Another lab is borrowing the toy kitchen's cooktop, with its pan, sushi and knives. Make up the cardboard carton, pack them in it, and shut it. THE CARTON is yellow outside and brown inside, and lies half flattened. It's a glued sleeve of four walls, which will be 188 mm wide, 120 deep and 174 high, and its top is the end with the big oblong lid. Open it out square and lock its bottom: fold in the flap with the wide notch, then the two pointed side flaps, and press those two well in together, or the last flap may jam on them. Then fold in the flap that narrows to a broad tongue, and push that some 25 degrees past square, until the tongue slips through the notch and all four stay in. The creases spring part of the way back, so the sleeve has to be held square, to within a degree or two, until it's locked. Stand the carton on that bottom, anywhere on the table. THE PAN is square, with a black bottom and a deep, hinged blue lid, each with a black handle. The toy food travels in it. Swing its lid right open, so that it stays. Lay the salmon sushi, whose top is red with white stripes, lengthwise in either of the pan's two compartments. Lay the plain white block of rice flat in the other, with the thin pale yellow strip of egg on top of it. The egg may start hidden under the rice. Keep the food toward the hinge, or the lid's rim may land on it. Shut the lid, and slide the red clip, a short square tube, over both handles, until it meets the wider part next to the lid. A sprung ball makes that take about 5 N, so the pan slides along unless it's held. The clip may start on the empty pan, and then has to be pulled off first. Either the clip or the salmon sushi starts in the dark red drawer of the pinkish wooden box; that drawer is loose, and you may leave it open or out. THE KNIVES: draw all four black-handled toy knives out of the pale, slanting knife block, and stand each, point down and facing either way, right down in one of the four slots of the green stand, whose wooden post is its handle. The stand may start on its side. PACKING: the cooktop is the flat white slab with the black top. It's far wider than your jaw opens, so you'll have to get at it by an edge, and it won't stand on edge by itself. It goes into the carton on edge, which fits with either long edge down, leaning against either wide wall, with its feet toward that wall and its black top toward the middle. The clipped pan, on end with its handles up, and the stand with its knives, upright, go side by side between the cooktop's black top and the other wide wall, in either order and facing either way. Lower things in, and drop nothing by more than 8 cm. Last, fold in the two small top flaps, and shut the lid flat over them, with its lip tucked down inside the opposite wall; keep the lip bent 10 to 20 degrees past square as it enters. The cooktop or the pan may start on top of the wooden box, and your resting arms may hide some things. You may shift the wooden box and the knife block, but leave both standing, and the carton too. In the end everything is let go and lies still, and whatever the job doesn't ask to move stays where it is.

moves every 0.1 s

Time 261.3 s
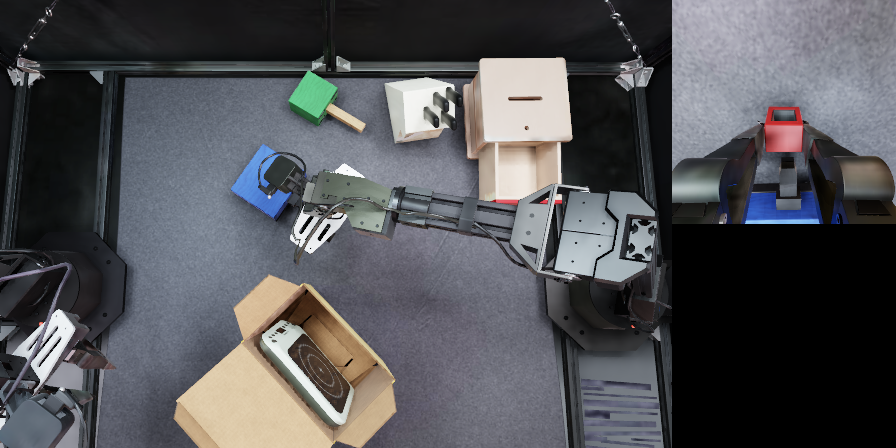C582 R498709283500600499443500418027 L426658219537589473557501582041

R499496498 L502505500
R499492499 L502506501
R499491498 L502505501
R499490499 L502504500
R499490499 L502504500
R499491499 L502504500
R499491498 L502505501
R499490499 L502504500
R499491499 L502505500
R499491498 L502505500
R500491499 L502505501
R500491499 L502505500
R499491497 L502503500
R499491498 L502504500
R499490498 L502505500
R499490499 L502505501
R499491498 L502503500
R499491498 L502505500
R500491499 L502505500
R500491499 L502505500
R499490499 L502505500
R500491499 L502504500
R499491499 L502505501
R499491498 L502504500
R499491499 L502504500
R500491499 L502505500
R500491499501500502516 L510509513502498502493
R499491498501499502516 L517514524503498503493
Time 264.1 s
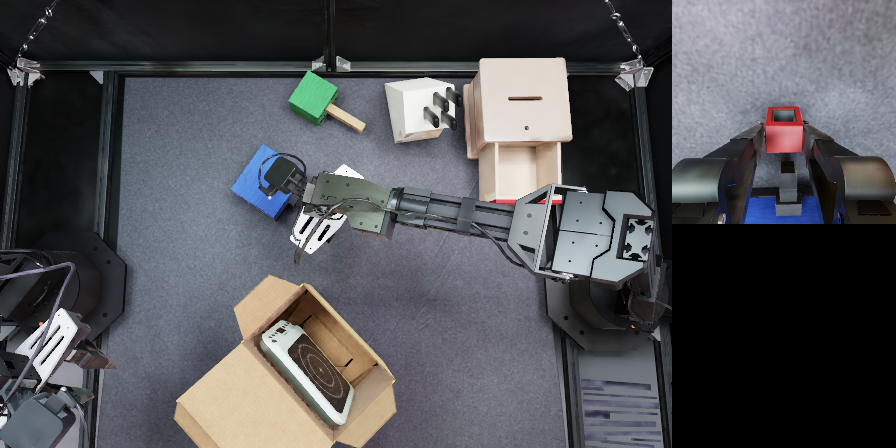C582 R498710283500600500443500418034 L427659220536589473559500581037

R499490498501499502514 L523518535504495504500
R500480499 L523519537504494504493
R499470497 L521520536503495505493
R497460497500499503500 L521519535501496504500
R494451498502500505500 L520519537500496504493
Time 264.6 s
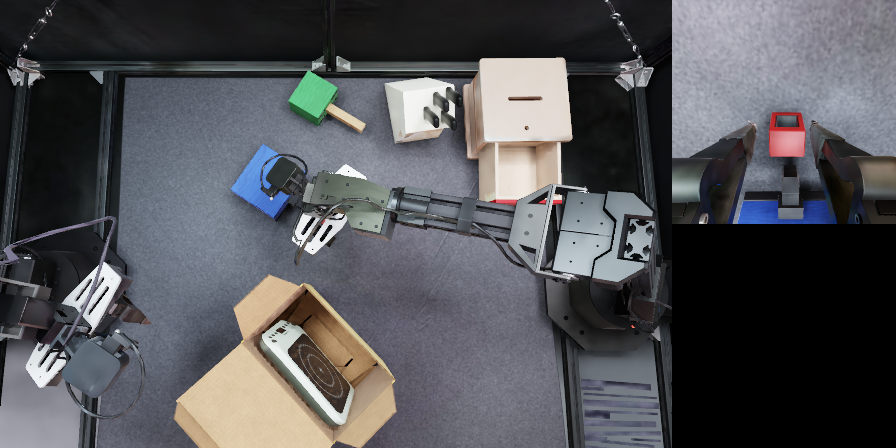C582 R500708282504600499444501417042 L436665236536591479555498583027

R493446501504500507500 L518519537500496504493
R493444499505500507500 L517518537499496503500
R494453500510501509500 L515519537499497503494
R496463501513503510500 L514519538498497503494
R497471501514503511500 L513519537497497503500
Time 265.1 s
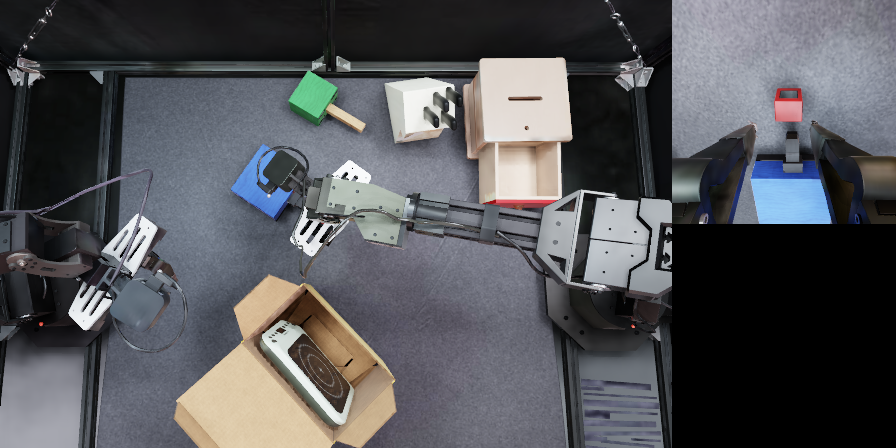C582 R499697283498600509441507419042 L443671252535591480553498585017

R501476501514502510500 L514517538497498501493
R502477502514502510500 L514516539496498501494
R503478503514502510500 L514515540496498500500
R504479502514502511500 L513514540497498499500
R504480501514501511500 L512513540497498498500
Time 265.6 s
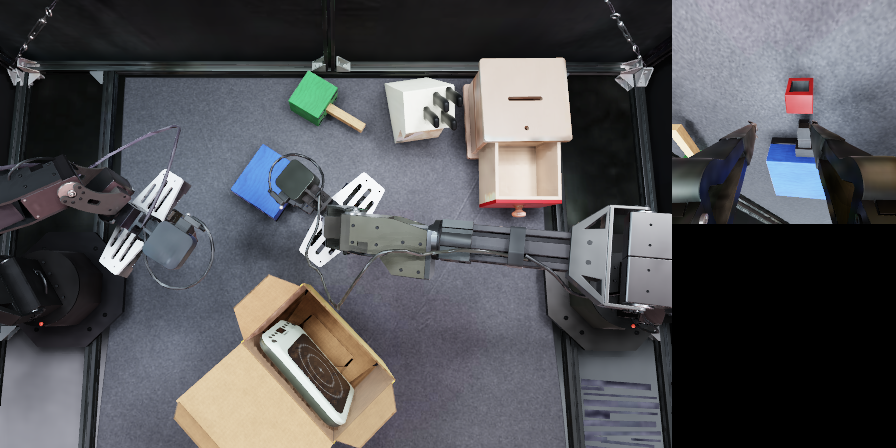C582 R500696284490595529436516425042 L448678268535591477553501585011

R503480500514501511500 L511513540496498498500
R504482500514501512500 L510514540496499497495
R505483500513500513500 L510515541496499496494
R505484499513499513500 L510515541496499496500
R505485498512499513500 L509515541496499496496
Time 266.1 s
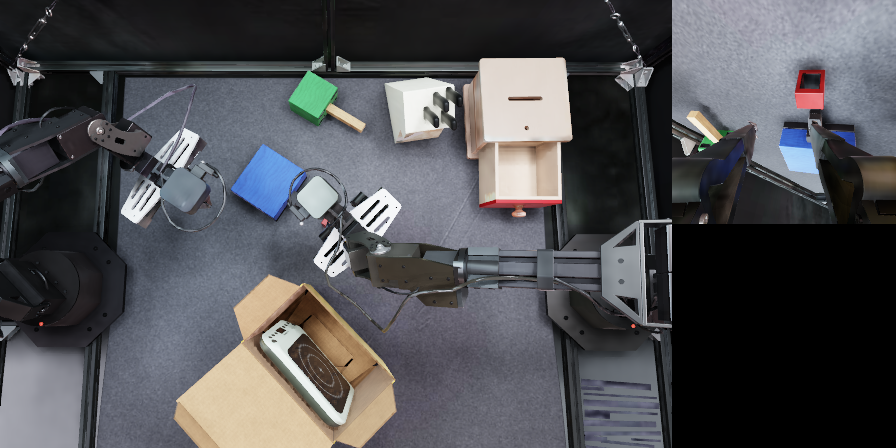C582 R503695284478586546431520430042 L452685285540588473554501584000

R505487497512498513500 L508515541496499495500
R505487497511497513500 L507516540495499495500
R505490495510496514500 L507517540495499494500
R505491495510496515500 L506519538494500493500
R505493494510495514500 L506518538495500493500
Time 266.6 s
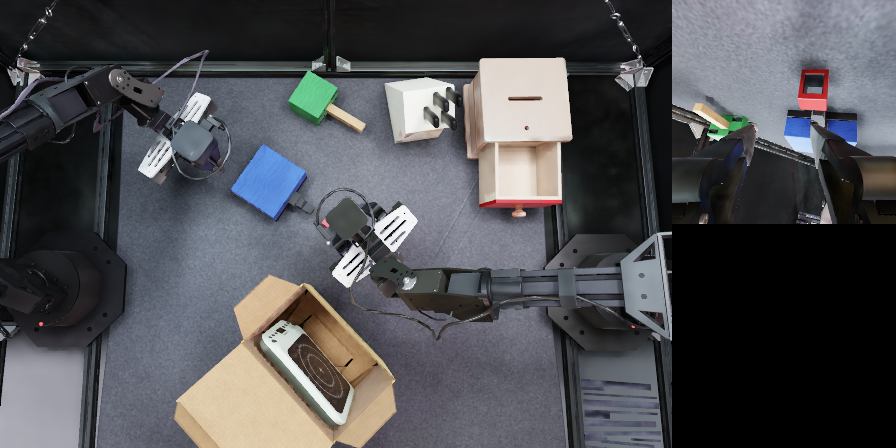C582 R506697283463573557429517432042 L455692302547583468555501583000

R506496491509493515500 L506526529495500493500
R506497489508491516500 L506532522495500492500
R504494490506492512500 L505525513495500494500
R505496487506490513500 L504526507497499497500
R505498486505490514500 L505528502
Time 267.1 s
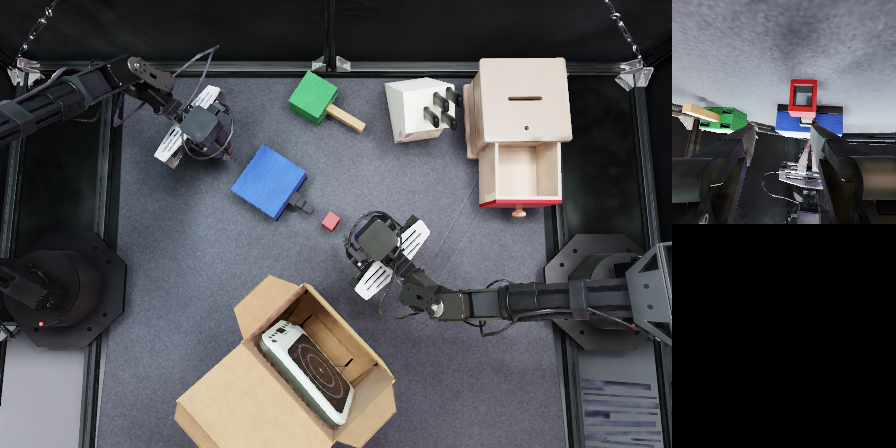C582 R508700279445560558432509427042 L457704309552577464556501583000

R505497489504491511500 L504523500
R504497490504489511500 L501513497
R506498491504488514500 L500505496
R500501496503490511500 L499503494
R494501502503494505500 L499503494
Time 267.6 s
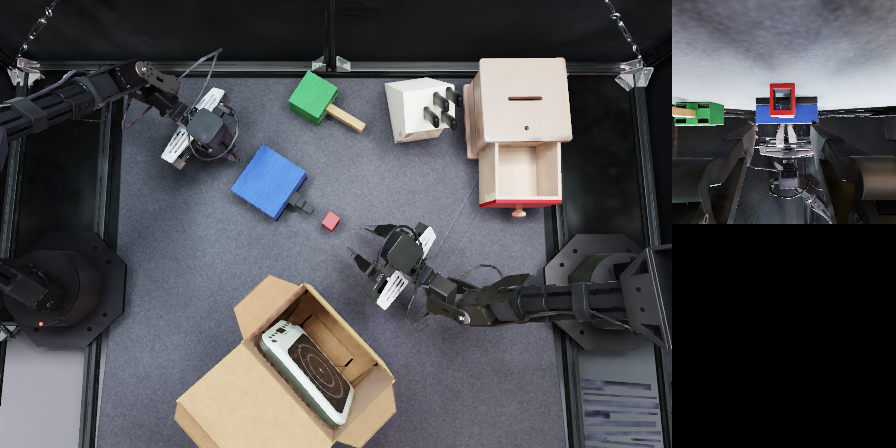C582 R509702274429548551442501418042 L457708310553577465555500583000

R493501507502498502500 L500501495
R493500509 L499501495
R491496508501500503500 L499502494
R491495507501500503500 L500501495
R491495506500501504500 L499501495
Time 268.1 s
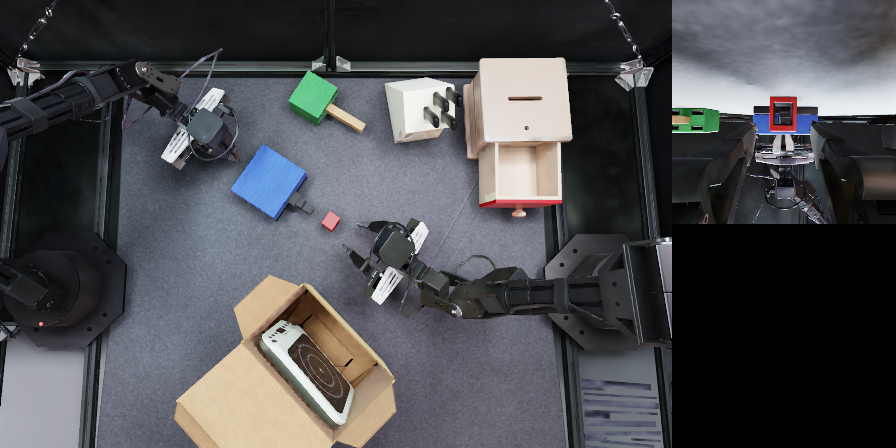C582 R506706276429549550444502417042 L457708310553577465555500583000

R491494507500501504500 L499502494
R492493507501501503500 L500501495
R493491506501501503500 L499501495
R496490503501501503500 L500501495
R497490504501501503500 L499501495
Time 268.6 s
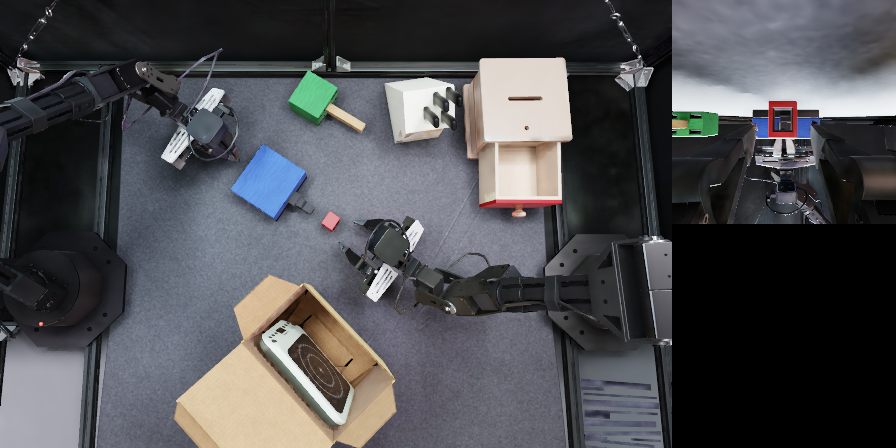C582 R505707277429549550443502418042 L457708310553577465555500583000

R497490503501501503500 L499501495
R497489502501500503500 L500501495
R497489503501500503500 L499502494
R497489503501500503500 L500501494
R497489502501500503500 L499501495
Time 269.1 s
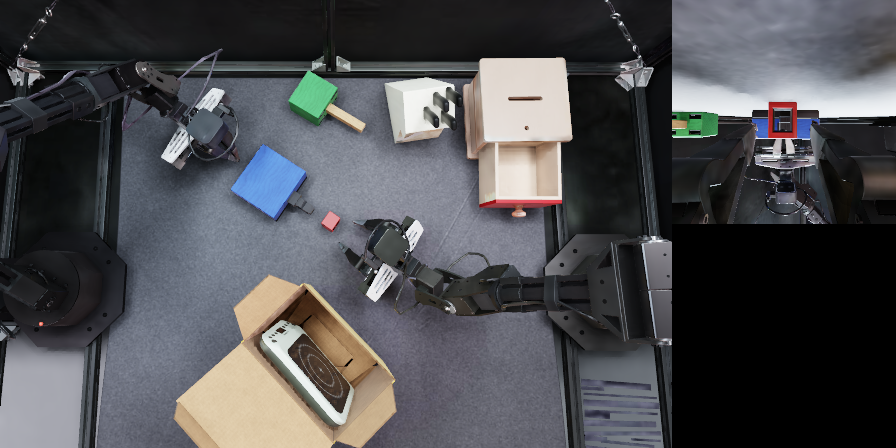C582 R505707277429549550443502418042 L457708310553577465555500583000

R497488503501501504500 L499502495
R497489504501501504500 L499502495
R497488503501500503500 L500501496
R498488503500501503500 L499501495
R498489503500501503500 L500501495
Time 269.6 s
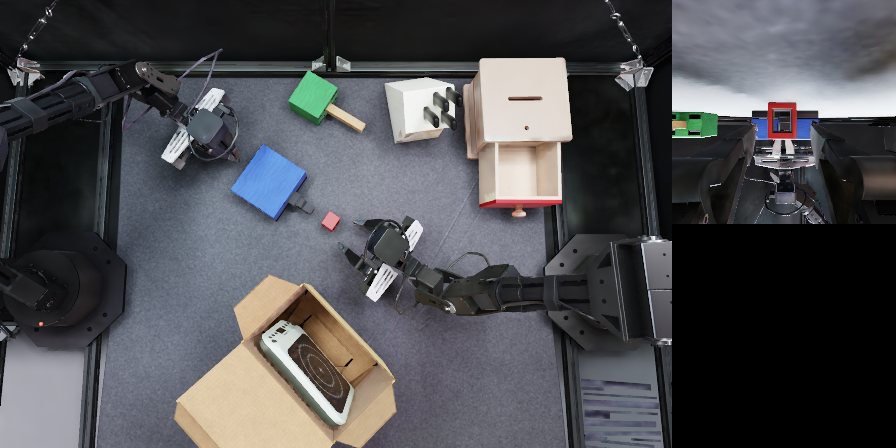C582 R505707277429549550443502418042 L457708310553577465555500583000

R498488503501501503500 L499501496
R498488504501501503500 L500501494
R497488503501500504500 L499501495
R497488502501500503500 L500501494
R498489503501500503500 L500501494
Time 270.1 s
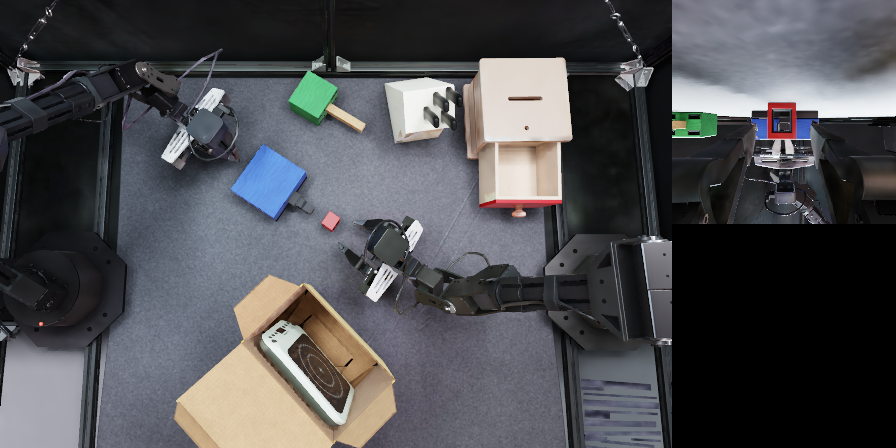C582 R505707277429549550444502417042 L457708310553577465555500583000

R497487503501501504500 L500501494
R498488504501501503500 L499501495
R498489503501501503500 L499501495
R497488503501501504500 L499501495
R498488504501501503500 L500501494
R498489504501501503500 L499501495
R498489503501501503500 L499501496
R497489502501500503500 L500500496
R497488502501500503500 L500501496
R491490506501500504500 L504501493
R488491510501500504500 L506501491
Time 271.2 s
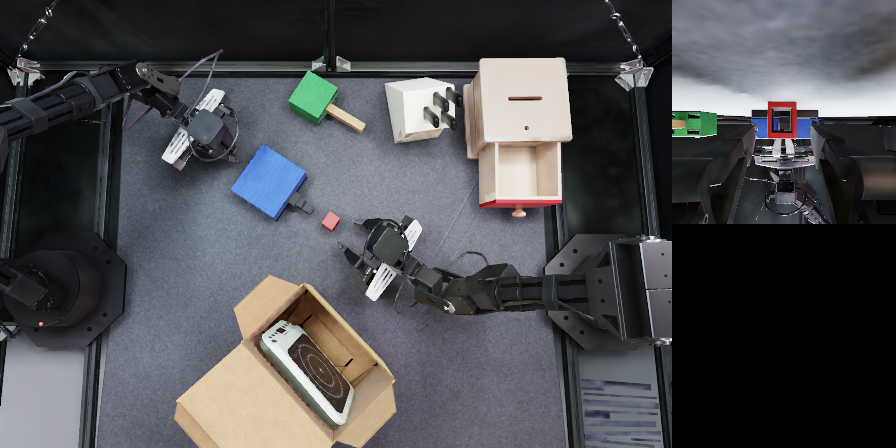C582 R504707278428548550444502417042 L458708309553577465555500583000

R485492512501501504500 L508501490
R489491510501501504500 L505501493
R491492507501500504500 L504500495
R491491507500500504500 L503500495
R490489509501501504500 L504500494
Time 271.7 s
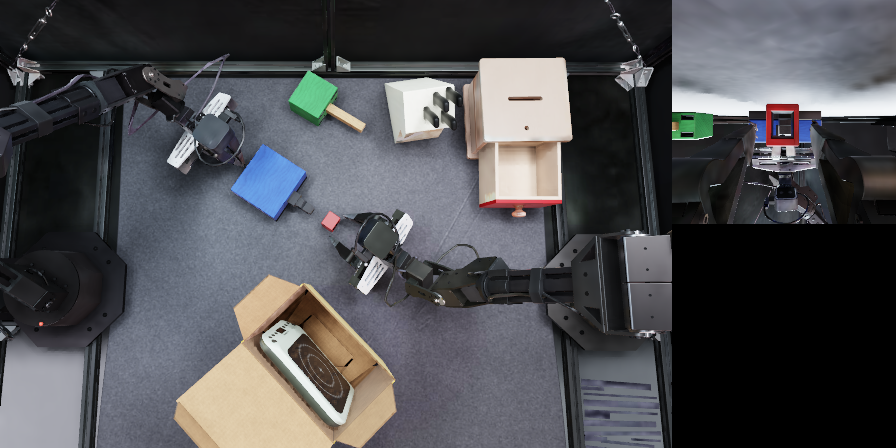C582 R500708281428547550444502417042 L460708308553577464556500583000

R489490508501501504500 L504500493
R489489508501501504500 L504500494
R489488508501500504500 L504500494
R493489506501500504500 L502500495
R495488505501501504500 L501500496
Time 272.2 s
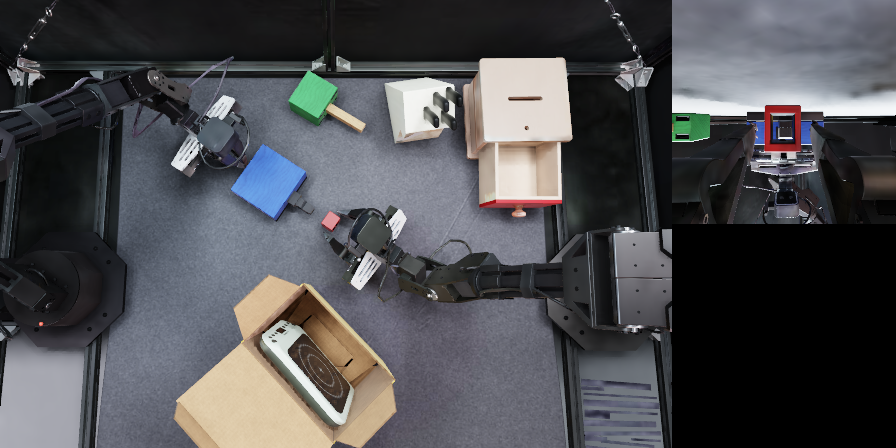C582 R498709282427547550444502417042 L462708306553577464556500583000

R496488504500501503460 L500499497
R497488504501501503460 L500500497
R496486504501501504472 L500499497
R497487504501501504474 L500500497
R497487504501501504474 L500499498
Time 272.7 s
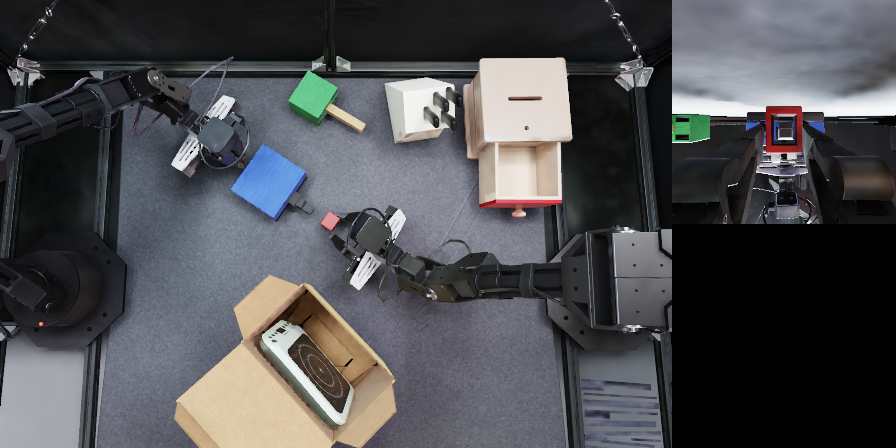C582 R498709282427547550444501417027 L462708306553577464556500583000

R498489504501501503474 L500499497
R498488503501500503490 L500499497
R497487503501500503490 L500500496
R497488503501501503490 L500499497
R497487503501501504490 L499500497
R497487503501501504490 L500500498
R497487503501501503490 L499500497
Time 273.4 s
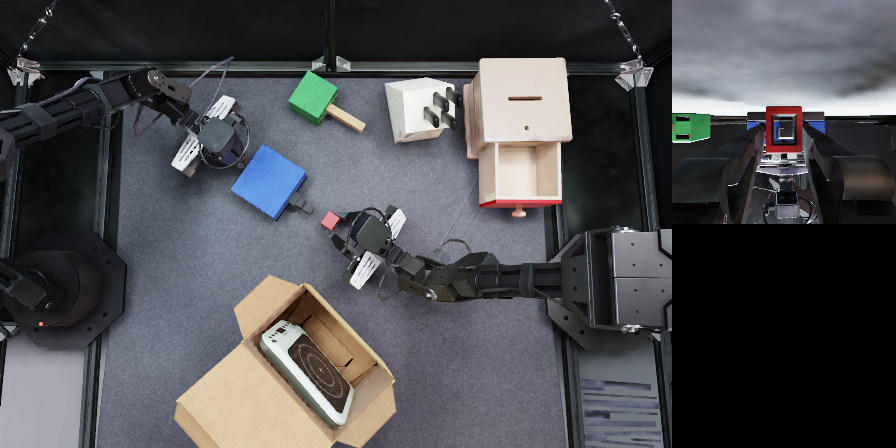C582 R498709283427547550444501417027 L462708306553577464556500583000

R497487503501501503490 L500499497
R497487502501500503490 L500500497
R495485502501500504490 L500500497
R495486502501500504490 L500500497
R497487502501500504490 L500499497
R497488502501500503490 L500500497
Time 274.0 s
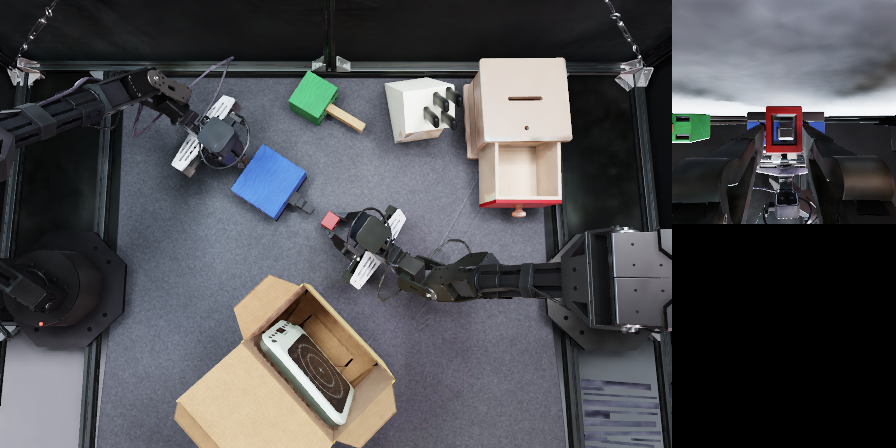C582 R498709282427547550444501417027 L462708306553577464556500583000

R496487502501500504490 L500500496
R497487502500501503490 L500500497
R498487503501501503490 L500499496
R497487503501501503490 L500499497
R497486504501501504490 L499500497
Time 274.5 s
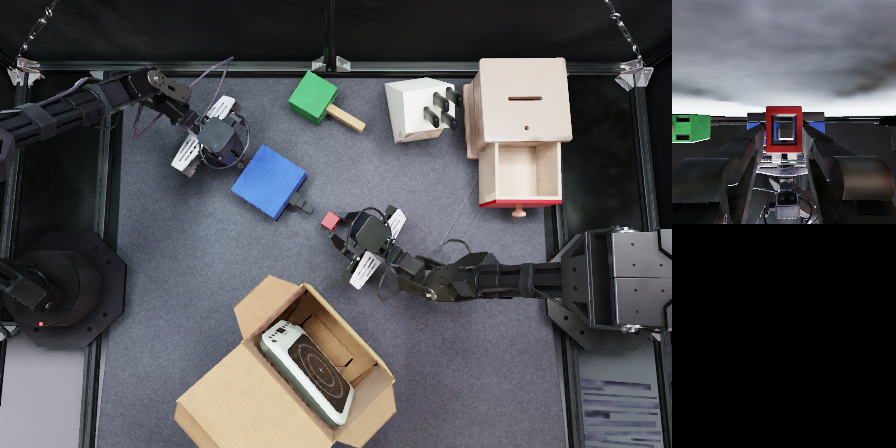C582 R498709282427547550444501417027 L462708306553577464556500583000

R497487503501500504490 L500500497
R497487503501500503490 L500499497
R497486504501501504490 L500500498
R498488504501501503490 L500500498
R498488503501501503490 L500499497
R498487504501501503490 L500499498
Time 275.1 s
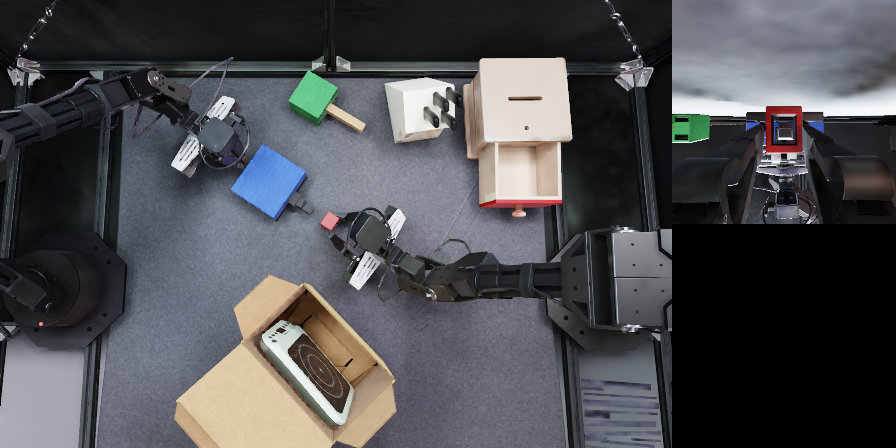C582 R497709282427547550444501417027 L462709306553577464556500583000

R498487503501501503490 L500499498
R497486503501501504490 L499499498
R497486503501500504490 L500499498
R497487502501500503490 L500500498
R497487503501501503490 L500500498
R499488504501501503490 L500499498
